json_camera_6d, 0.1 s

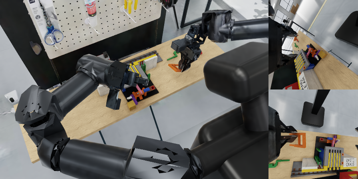R 233 -101 1126, -21 74 64, -59 -62 52, 9. L 22 -39 1008, 50 8 86, -83 -25 50, 69. Camera 1080, 0 -56 -83
{"right": {"position": [0.233, -0.101, 1.126], "rotation": [-0.781, 0.268, -0.564, -0.589, -0.616, 0.523], "gripper": 0.009}, "left": {"position": [0.022, -0.039, 1.008], "rotation": [-0.258, 0.964, 0.060, -0.828, -0.253, 0.501], "gripper": 0.069}}

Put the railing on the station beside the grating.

{"right": {"position": [0.204, -0.084, 1.107], "rotation": [-0.759, 0.220, -0.613, -0.600, -0.602, 0.527], "gripper": 0.000}, "left": {"position": [0.021, -0.035, 1.003], "rotation": [-0.305, 0.944, 0.129, -0.789, -0.326, 0.521], "gripper": 0.071}}
